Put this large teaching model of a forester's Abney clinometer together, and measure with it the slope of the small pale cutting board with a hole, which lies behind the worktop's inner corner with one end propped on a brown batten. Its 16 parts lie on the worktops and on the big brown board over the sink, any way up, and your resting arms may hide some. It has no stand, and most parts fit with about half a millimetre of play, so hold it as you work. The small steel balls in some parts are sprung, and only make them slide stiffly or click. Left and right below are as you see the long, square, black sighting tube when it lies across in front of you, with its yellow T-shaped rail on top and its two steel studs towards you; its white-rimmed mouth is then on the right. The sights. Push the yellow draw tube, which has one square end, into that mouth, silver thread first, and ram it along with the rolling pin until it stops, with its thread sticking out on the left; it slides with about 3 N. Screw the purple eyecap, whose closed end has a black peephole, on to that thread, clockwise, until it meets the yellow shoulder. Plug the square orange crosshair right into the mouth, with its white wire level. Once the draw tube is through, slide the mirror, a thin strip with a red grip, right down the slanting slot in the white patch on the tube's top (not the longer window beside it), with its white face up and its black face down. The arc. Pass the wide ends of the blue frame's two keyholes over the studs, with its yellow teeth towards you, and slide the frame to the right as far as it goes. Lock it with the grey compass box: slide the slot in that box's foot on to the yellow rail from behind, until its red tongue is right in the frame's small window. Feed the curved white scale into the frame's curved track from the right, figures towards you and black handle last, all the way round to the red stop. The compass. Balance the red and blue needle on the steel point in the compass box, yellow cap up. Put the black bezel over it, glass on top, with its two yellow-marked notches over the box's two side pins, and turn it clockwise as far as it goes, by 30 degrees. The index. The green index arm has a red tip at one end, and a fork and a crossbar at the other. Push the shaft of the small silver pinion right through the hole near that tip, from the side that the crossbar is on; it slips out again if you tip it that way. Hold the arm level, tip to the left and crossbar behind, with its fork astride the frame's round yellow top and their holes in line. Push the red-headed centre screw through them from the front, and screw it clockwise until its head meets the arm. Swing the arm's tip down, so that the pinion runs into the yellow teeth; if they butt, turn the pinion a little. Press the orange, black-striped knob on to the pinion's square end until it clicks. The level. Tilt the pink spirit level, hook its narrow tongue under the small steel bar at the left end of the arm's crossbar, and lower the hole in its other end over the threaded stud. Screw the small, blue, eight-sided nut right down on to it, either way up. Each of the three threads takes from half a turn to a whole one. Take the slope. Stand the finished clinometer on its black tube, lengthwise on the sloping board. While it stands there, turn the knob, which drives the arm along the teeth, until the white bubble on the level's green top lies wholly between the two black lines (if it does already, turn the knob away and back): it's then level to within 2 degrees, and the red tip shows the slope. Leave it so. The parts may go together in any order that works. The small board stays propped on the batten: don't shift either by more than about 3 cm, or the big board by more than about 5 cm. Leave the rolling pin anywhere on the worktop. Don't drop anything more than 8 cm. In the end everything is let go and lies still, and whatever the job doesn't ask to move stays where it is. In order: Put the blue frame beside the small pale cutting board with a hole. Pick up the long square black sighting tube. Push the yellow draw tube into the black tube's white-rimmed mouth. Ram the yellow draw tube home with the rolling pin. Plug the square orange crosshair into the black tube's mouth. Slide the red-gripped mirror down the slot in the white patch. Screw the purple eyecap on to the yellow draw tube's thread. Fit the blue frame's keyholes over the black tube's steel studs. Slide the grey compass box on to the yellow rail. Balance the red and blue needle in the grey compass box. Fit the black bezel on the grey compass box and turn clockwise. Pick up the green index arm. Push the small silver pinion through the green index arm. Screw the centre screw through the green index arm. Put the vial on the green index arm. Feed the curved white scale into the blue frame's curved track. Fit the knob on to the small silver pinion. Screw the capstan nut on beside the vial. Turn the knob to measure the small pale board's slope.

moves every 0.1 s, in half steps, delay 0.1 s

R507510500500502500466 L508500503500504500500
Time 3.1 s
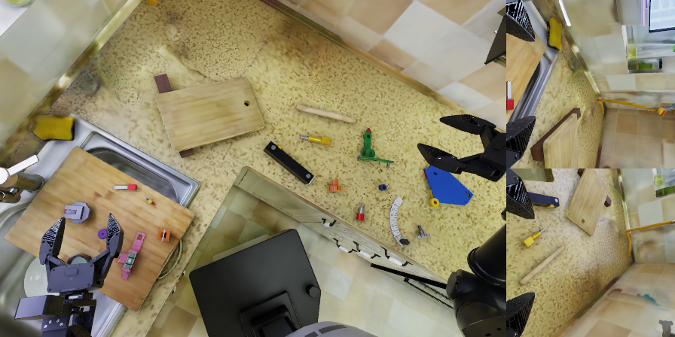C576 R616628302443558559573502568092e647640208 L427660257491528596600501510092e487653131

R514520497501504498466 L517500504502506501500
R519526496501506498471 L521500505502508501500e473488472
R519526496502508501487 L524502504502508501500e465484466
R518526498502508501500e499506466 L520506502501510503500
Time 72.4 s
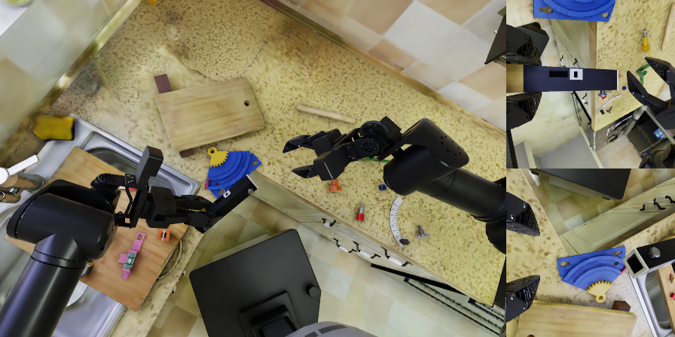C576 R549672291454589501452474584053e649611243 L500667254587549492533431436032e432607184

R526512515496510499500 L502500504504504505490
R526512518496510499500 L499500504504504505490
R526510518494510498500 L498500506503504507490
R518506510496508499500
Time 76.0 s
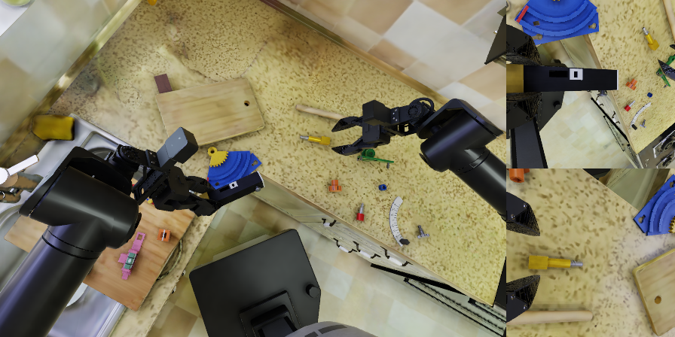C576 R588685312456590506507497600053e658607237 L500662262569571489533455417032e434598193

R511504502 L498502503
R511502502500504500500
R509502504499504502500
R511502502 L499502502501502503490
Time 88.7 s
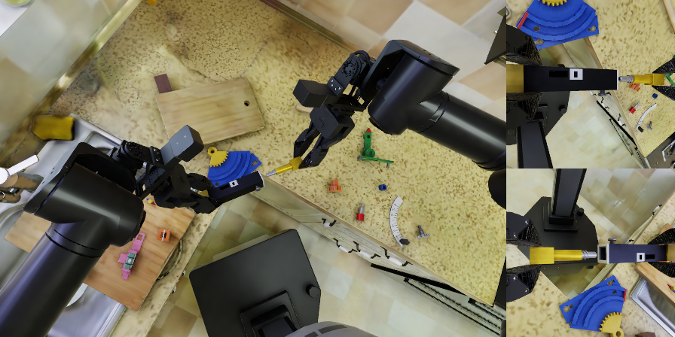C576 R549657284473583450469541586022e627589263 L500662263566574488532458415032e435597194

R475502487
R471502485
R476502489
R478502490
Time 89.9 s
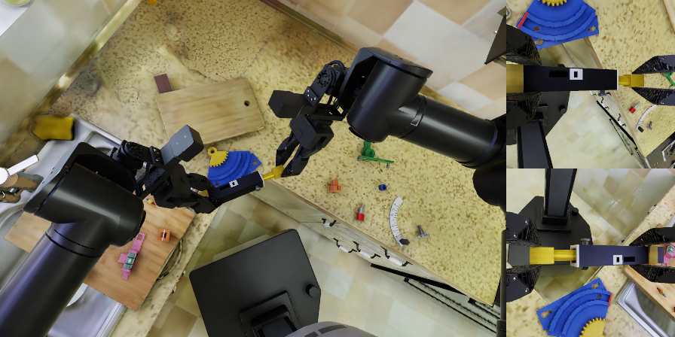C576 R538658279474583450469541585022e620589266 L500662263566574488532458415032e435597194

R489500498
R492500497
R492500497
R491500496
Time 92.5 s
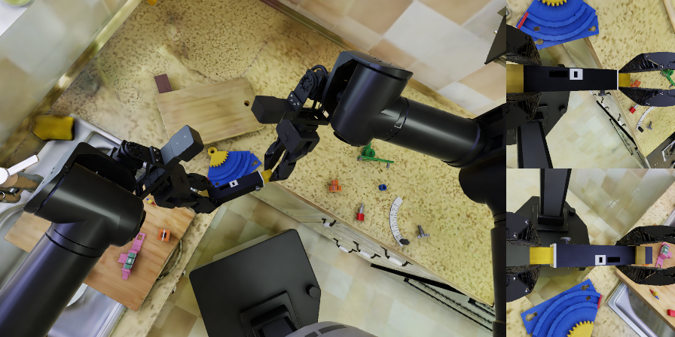C576 R531658276474583450468542585022e614590267 L500662263566574488532458415032e435597194

R493500495
R491500496
R491500496
R495500497
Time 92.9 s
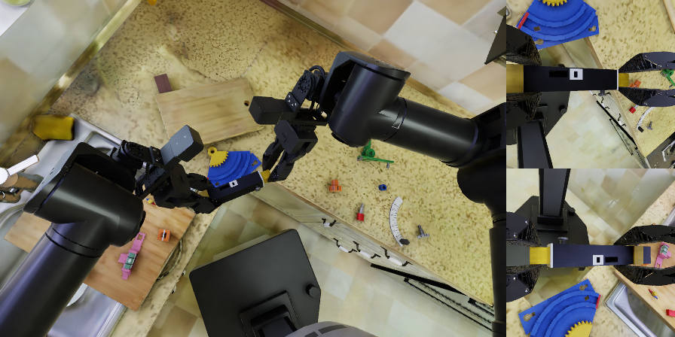C576 R529658275474583450468542585022e613590267 L500662263566574488532458415032e435597194

R495500497
R493502495
R495502497
hold
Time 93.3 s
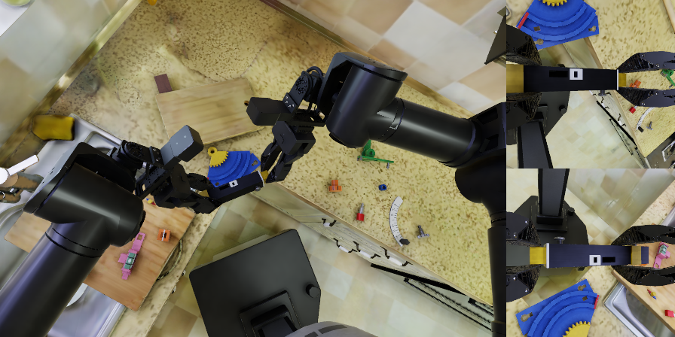C576 R529658275474583450468542585022e613590267 L500662263566574488532458415032e435597194

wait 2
R500500500499500497514
R500500500499500497514
R500500500500500500512
R502500501500500500505
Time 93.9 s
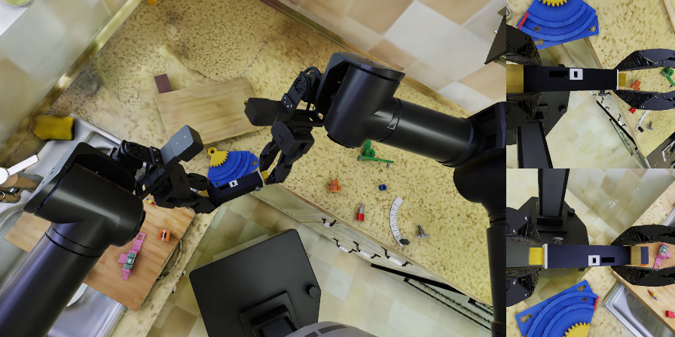C576 R528658275475583450469542585031e612590267 L500662263566574488532458415032e435597194

hold
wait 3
R503490507
R505480513
R504482512
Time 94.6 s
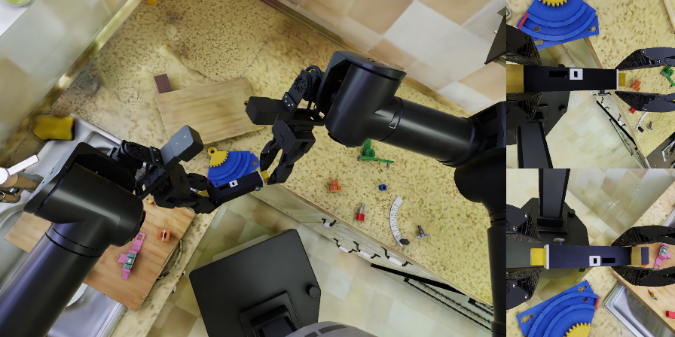C576 R529657275475582449468543585034e612589267 L500662263566574488532458415032e435597194

R505482513500500500509
R508478513500500500509
R509474518500502500507
R509478516
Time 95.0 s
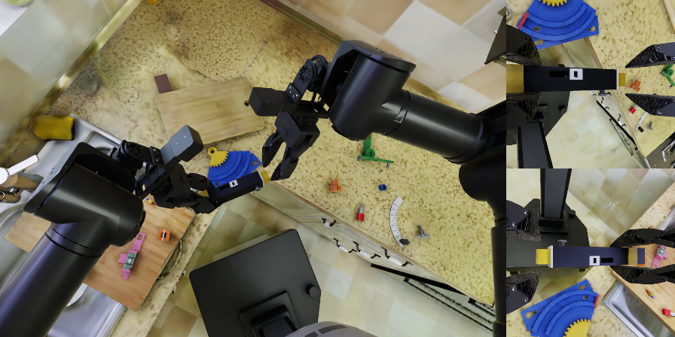C576 R530653278475582449468543585041e612587267 L500662263566574488532458415032e435597194

R507480517
R507478517
R505484513
R503494507
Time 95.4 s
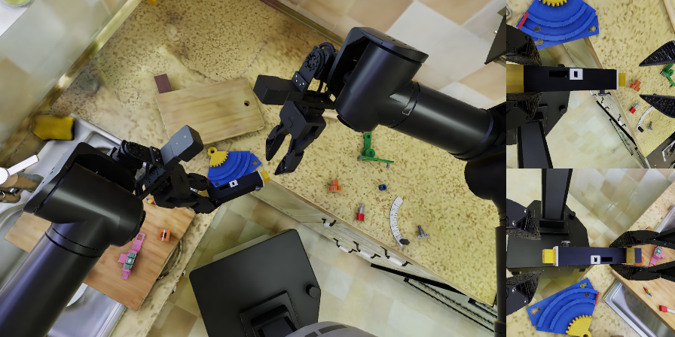C576 R531649281475582449469543585042e612585267 L500662263566574488532458415032e435597194

hold
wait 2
R510504507503502499508 L498500499
R517510514503502499508 L497502498502498501490
R522512518503504499507 L494502498
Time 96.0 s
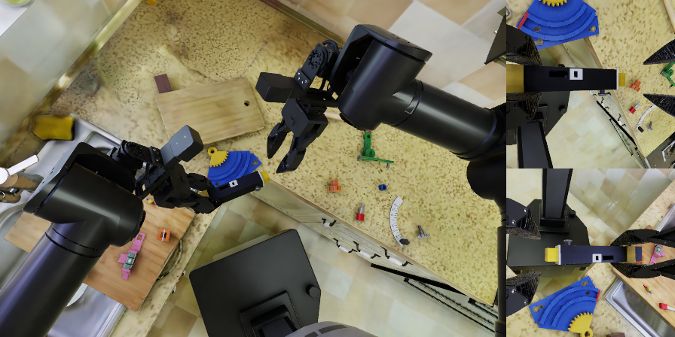C576 R532649282475583450469542585045e613584267 L499662263566575489532459415032e435597194

R523514516503504499500 L495500497
R523516516503504499500 L497500498500498500490
R516512511 L497500498
R516512511503504499500 L497500498
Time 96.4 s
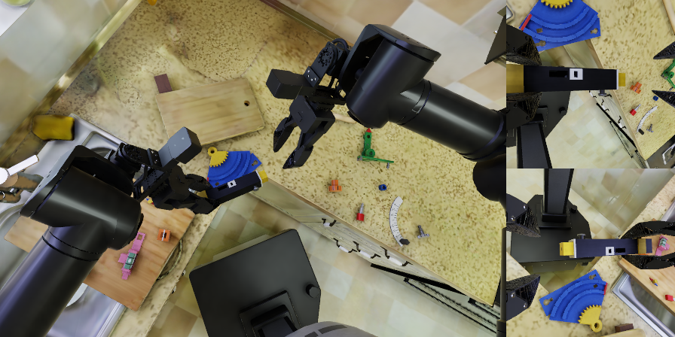C576 R536651285474584452471540587050e616585267 L499662263565575490534459415032e434597193

R519514515 L495500497500498500490
R523514516503504499500 L495500497
R523514516504504498500 L494500498500496500490
R523514516504504498500 L496500499
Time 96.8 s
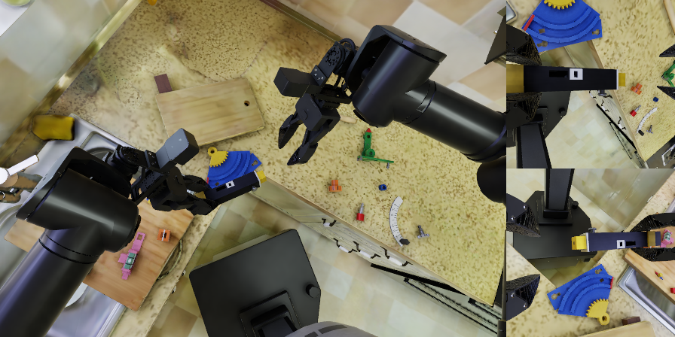C576 R540653289473585455474538588050e619586266 L498662262565575491535459415032e434597192

R521514515501504498500 L495500497
R523516516501504498500 L495500497500498500490
R519514515503504499500 L497500498
R520514514 L497500498
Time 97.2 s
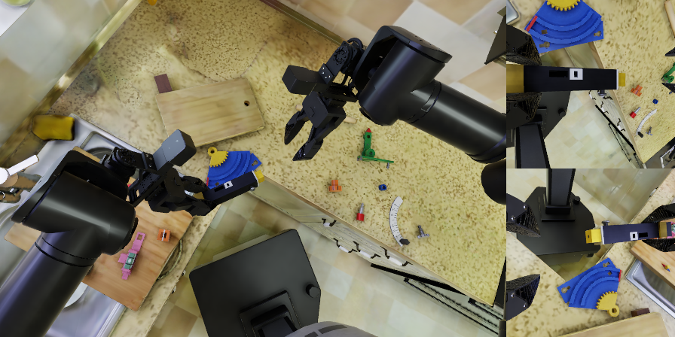C576 R544656292472586457476537590050e622586265 L497663262565575492536459416032e433597191

R521514515503504499500 L497500498500498500490
R523514516503506499500 L494500498
R523514516503506499500 L494500498500496500490
R521514515503504499500 L495500497
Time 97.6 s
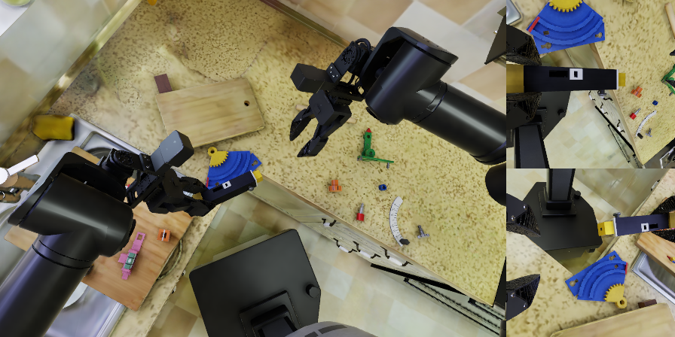C576 R549658295471587460479535591050e624587265 L496663262565575493537460416032e433597190

R523514516503504499500 L495500497
R523514516503504499500 L495502497500498500490
R521514515503504499500 L497502498
R520514514504504498500 L497500498
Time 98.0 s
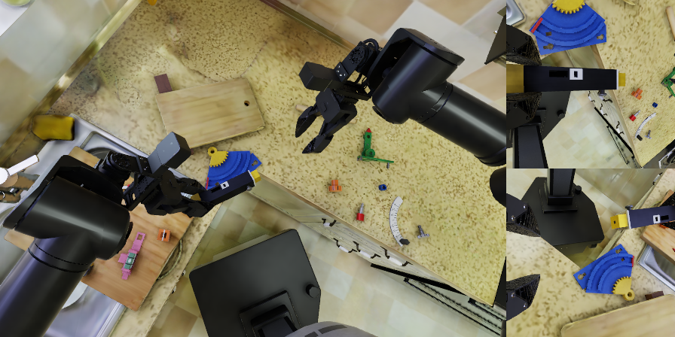C576 R553660298470588463481533593050e627587264 L495663261565575494539460417032e432597189

R523514513 L496500499500498500490
R524514514503504499500 L494500498
R526514515503506499500 L495500497500496500490
R525514517504506498500 L495500497
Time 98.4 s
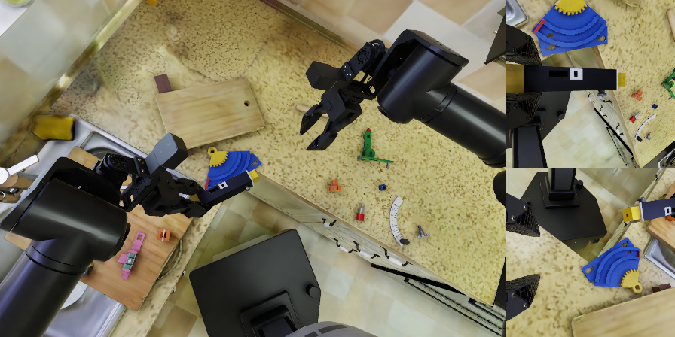C576 R558663302470589466484531594050e630588263 L494663261565576495540460418032e431597188

R521514515 L495500497
R523514513503504499500 L494500498500498500490
R523514513 L497500498
R523512513503504499500 L497500498500498500490
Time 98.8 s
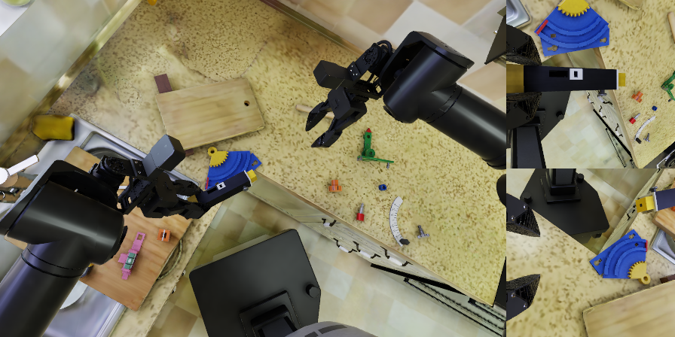C576 R562665305470590469487529595050e631588262 L493663261565576496541460418032e431597187

R523512513504504498500 L495500497500496500490
R524514514504506498500 L494500498
R523514513 L494500498
R524514514503504499500 L495500497502498501490
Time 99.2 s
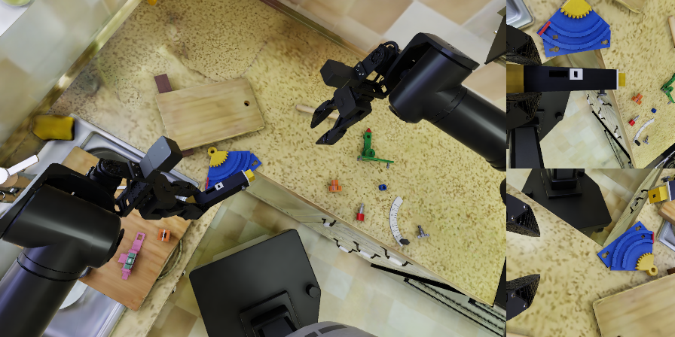C576 R566667308470591472490526596050e634589261 L492664260565576497543460419032e430597186

R526514515504506498500 L495500497
R524514514504504498500 L495500497
R521512512503504499500 L497500498500498500490
R524514511 L494500498
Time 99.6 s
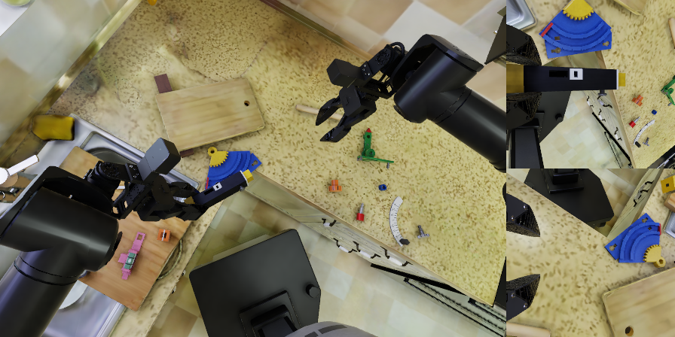C576 R570669311470592475492524597050e635589260 L491664260565576498544461419032e430597185

R525514513503504499500 L494500498500498500490
R524514514504506498500 L494500498
R524512514504506498500 L495500497500496500490
R525512513504504498500 L495500497
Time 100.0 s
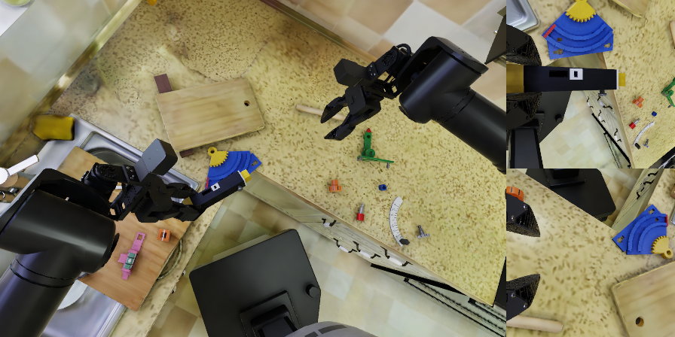C576 R575671313470593478495522598050e637590259 L490664260565576499545461420032e429597184

R527514514504504498500 L495500497
R525514513503504499500 L494500498500498500490
R523512513503504499500 L497500498
R523512513503506499500 L497500498500498500490
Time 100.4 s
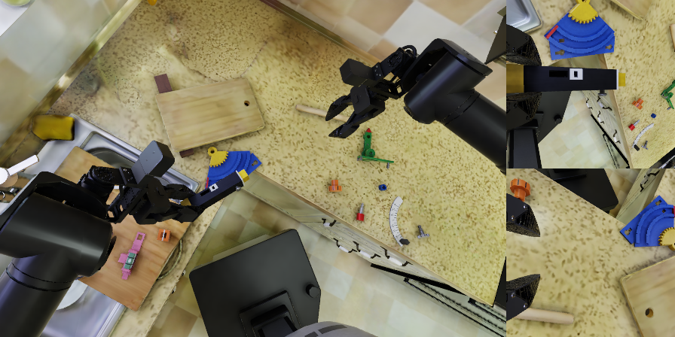C576 R580673316470593481498519598050e639590258 L489664259565576500546461421032e429597183

R523512513504504498500 L495500497
R525512513504504498500 L494500498502496501490
R527512514506504499500 L494500498
R528514512504506498500 L495500497
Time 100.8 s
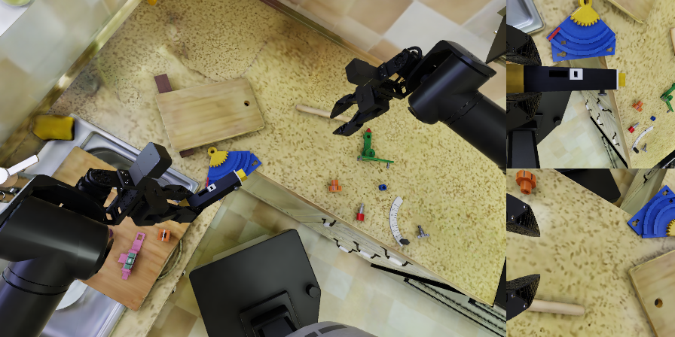C576 R585675320470594485501516599050e641591257 L488664259564577502548462421032e428597182

R527514514503506499500 L495502497500498500490
R524512514503504499500 L495500497
R524510511504504498500 L495500497
R522510510504504498500 L495500497500498500490
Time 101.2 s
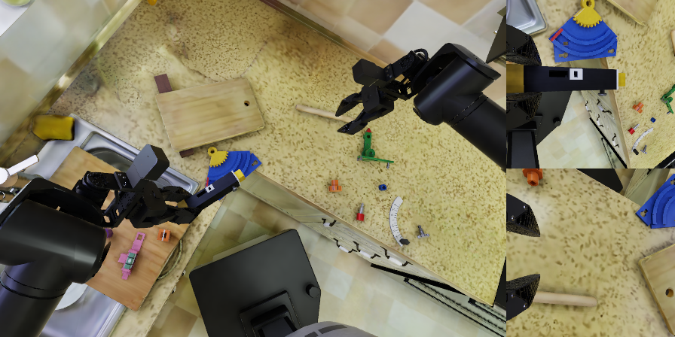C576 R590677322471595489504513599050e642591256 L487665258564577503549462422032e428597181

R524512511503504499500 L495500497
R527512514504506498500 L494500498500496500490
R527512514506506499500 L494500498
R525512513506504499500 L495500497
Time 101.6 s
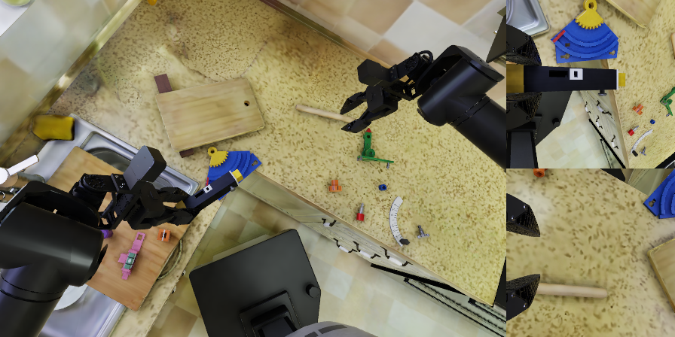C576 R594679325471595492507510599050e643592255 L486665258564577504551462423032e427597180

R526512511504504498500 L495500497500498500490
R525512513504506498500 L495500497
R524510511 L496500499500498500490
R525510510503504499500 L496500499500498500490
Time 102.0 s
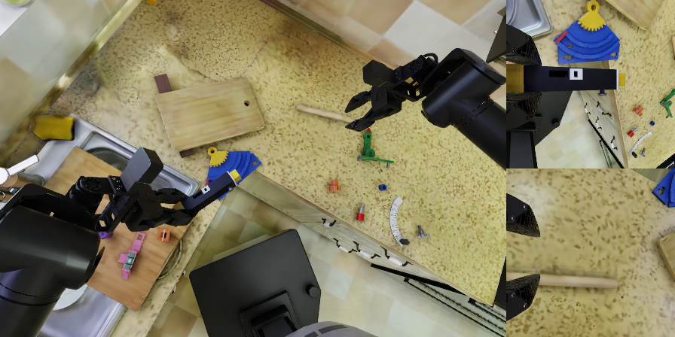C576 R599681327472596496510507599050e645592254 L485665258564577505552462423032e427597179

R525510513504504498500 L495500497502496501490
R525512513504506498500 L493500495
R522510510503504499500 L495500497
R522508508503504499500 L496500499
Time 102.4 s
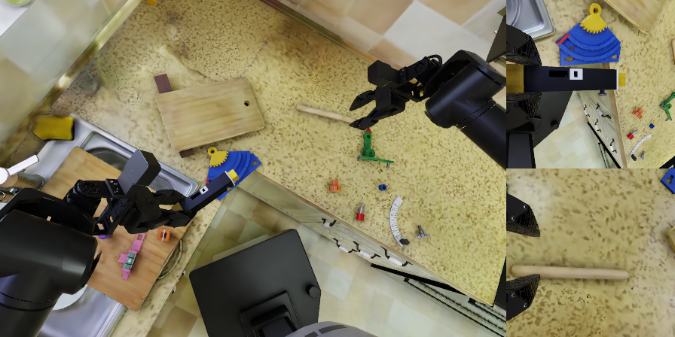C576 R603683330473596499513505599050e645593254 L484665257563577506553462424032e426597177

R519508508503504499500 L496500499500498500490
R516508509503504499500 L494500498
R514508507 L495500497
R513506506503502499500
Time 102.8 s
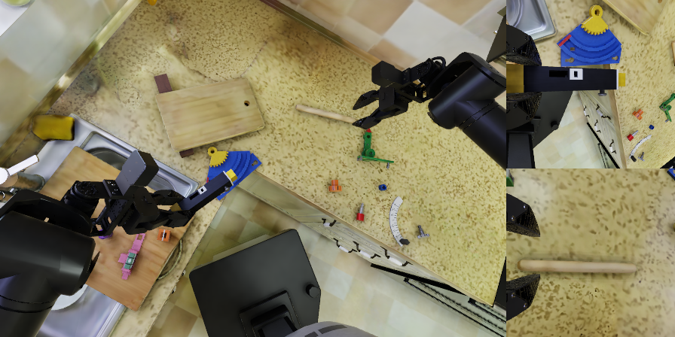C576 R607684331474596501515503599050e646593253 L483665257563577507554462425032e426597177

R511506505 L498500499
R509504504503502499500 L498500499500498500490
R509504504
R509504501
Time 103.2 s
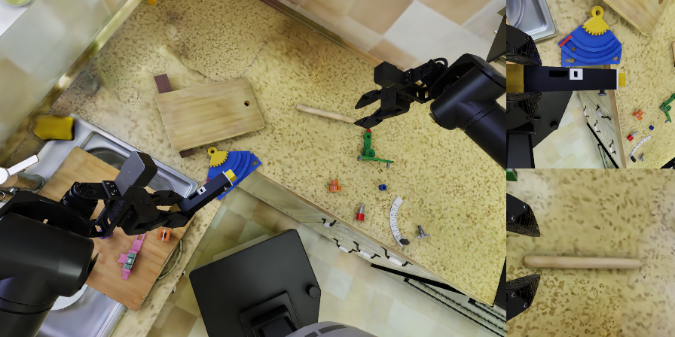C576 R609685333474597503516501599050e646593253 L483665257563577507554462425032e426597176

R508504503501502498500 L498500499
R508504503
R508504503503502499500 L498500499
R508504503 L498500499
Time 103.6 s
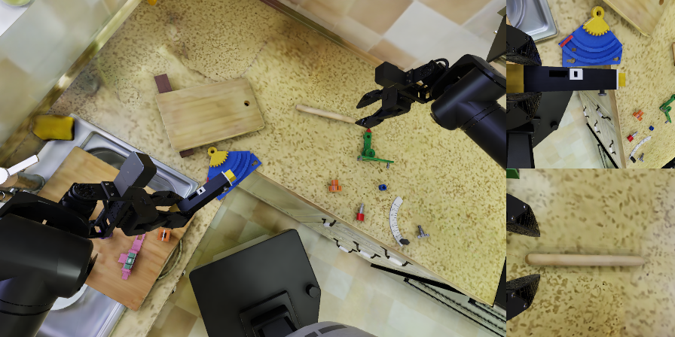C576 R611685333475597505517500599050e647593253 L482665257563577507555462425032e426597176

R506504502
R505504503500502500500 L497500501500498500490
R506504502
R503504502 L497500501
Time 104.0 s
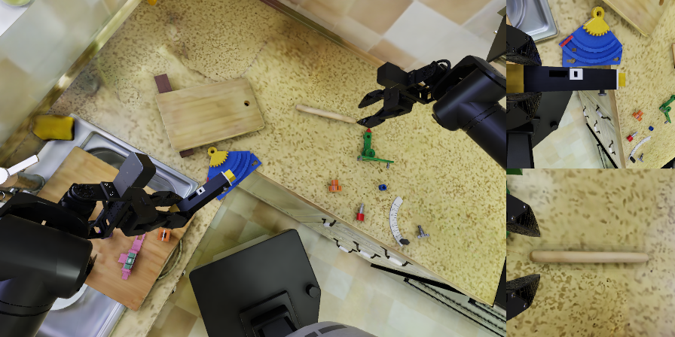C576 R612686334475597506518499598050e647593252 L482665257563577508555462425032e426597176

R503504502502502501500 L497500498
R503504502
R506504502
R504502501
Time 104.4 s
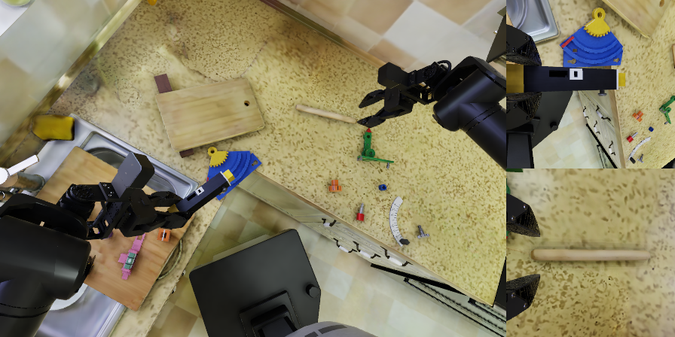C576 R613687335475597507519498598050e647594252 L482665257563577508555462426032e426597175

hold
hold
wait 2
R497512501501502498492
R494522501501502498492
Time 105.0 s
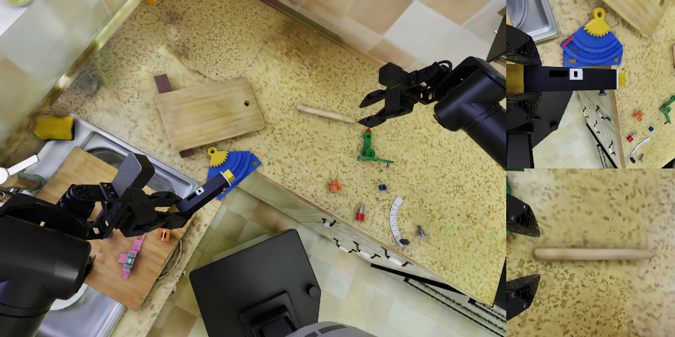C576 R614687335475597507519498598050e647594252 L482665256563577508555462426032e426597175

R489526498500500500494
R491522499
R494520501
R494520501
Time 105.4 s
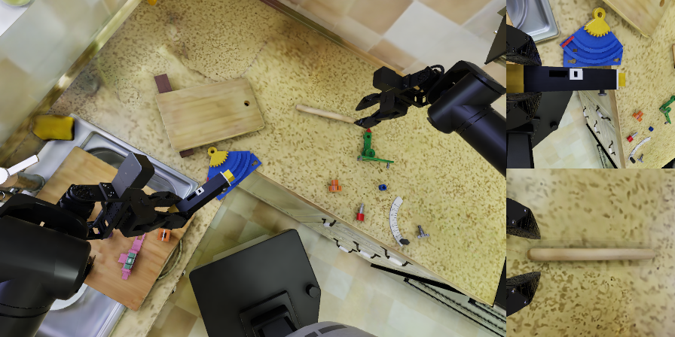C576 R613691335475597507520497598043e646596253 L482665256563577508555462426032e426597175

R493518500
R493518500
R493516500
R496514499
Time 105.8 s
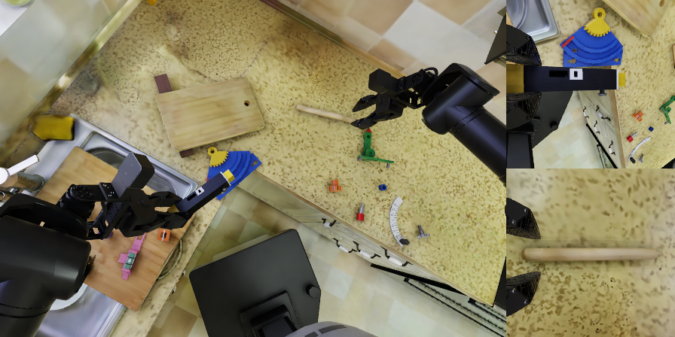C576 R612694335475597508520497598043e644597253 L482665256563577508555462426032e426597175

R497514501
R496512499
R497508498
R497508501
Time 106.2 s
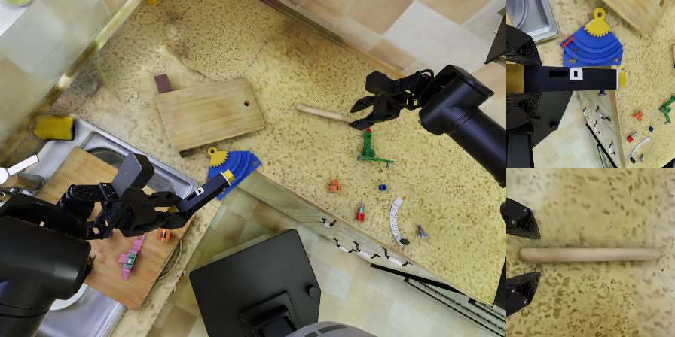C576 R611696335475597507520497598043e643598254 L482665256563577508555462426032e426597175

R497510501
R496510499
R496510499
R497510501
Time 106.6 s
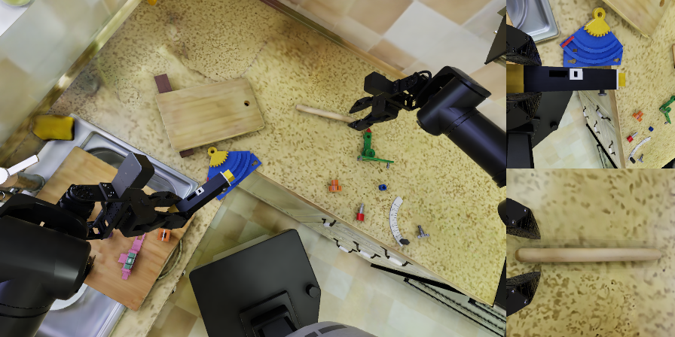C576 R611698335475597507520497598043e643599254 L482665256563577508555462426032e426597175

R497510501
R497508501
R496508499
R496508499
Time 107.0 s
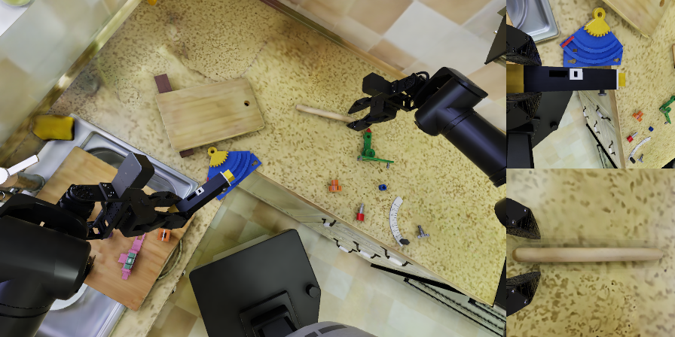C576 R610699335475597507520497598043e642599254 L482665256563577508555462426032e426597175

R498508499
R497508501
R497510501
R496506499
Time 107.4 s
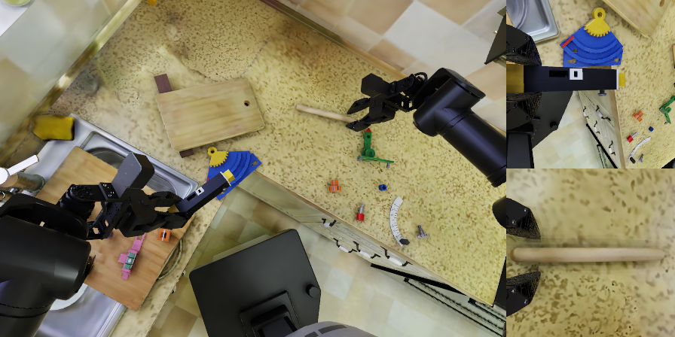C576 R610700335475597507520497598043e641600254 L482665256563577508555462426032e426597175

R498504499500500500460
R498504499500500500460
R501504498501500498465
R502506497499500497481
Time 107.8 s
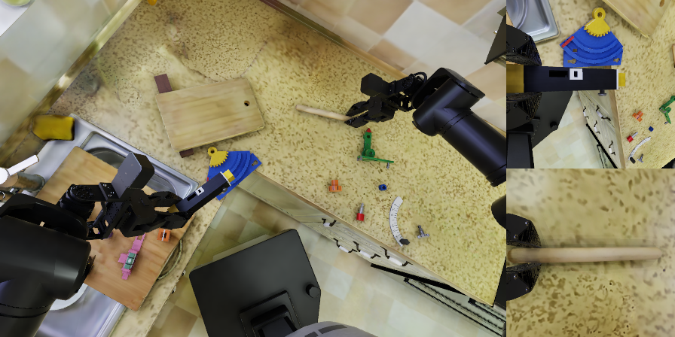C576 R609700336475596508520497598019e641600255 L482665256563577508555462426032e426597175

R502506497498500499481
R502506497498500499481
R502506497
R502506497
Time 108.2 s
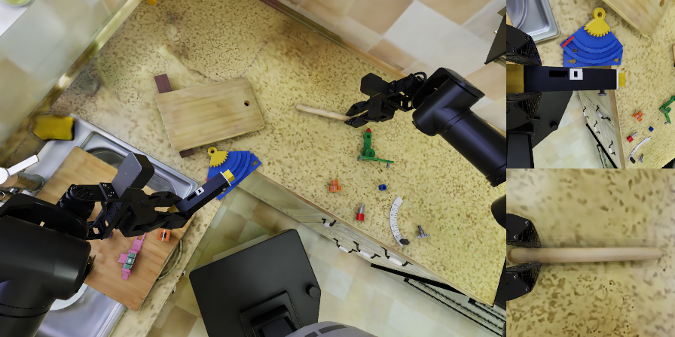C576 R609700336475596508520497598019e641600255 L482665256563577508555462426032e426597175

R502506497
R502506497
R502506497
R502506497
R502506497
R502506497
R502506497
R502506497
R502506497
R502506497
R502506497
R502494497
R502482497
R501472498
R499466504
R497466505
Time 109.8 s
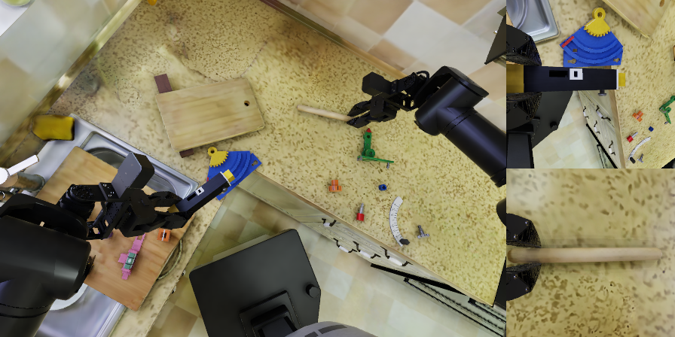C576 R610697335476597507520498598019e643598254 L482665256563577508555462426032e426597175

R495464504504498501490
R492464504
R494464505
R493464507503498502490
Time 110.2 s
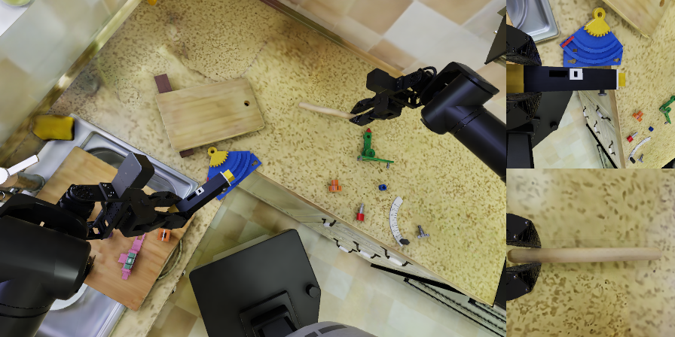C576 R609691334476597508519497598019e645596253 L482665256563577508555462426032e426597175

R494464505
R487468505508496503490
R478472507511492502490
R475474505512490504490
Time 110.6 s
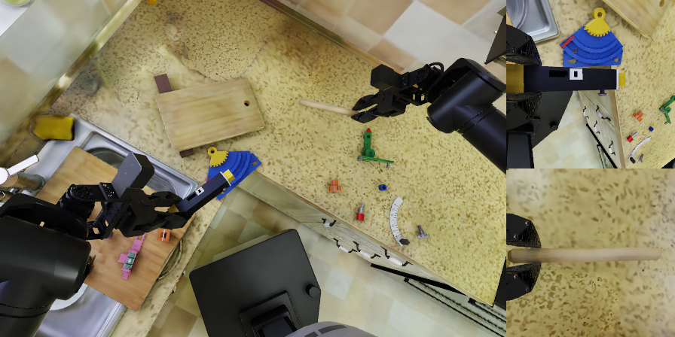C576 R608686335474596510517494598019e647594252 L482665256563577508555462426032e426597175

R475474505512488504490
R485480504509492501490
R479484505511492502490
R475486505514490505490
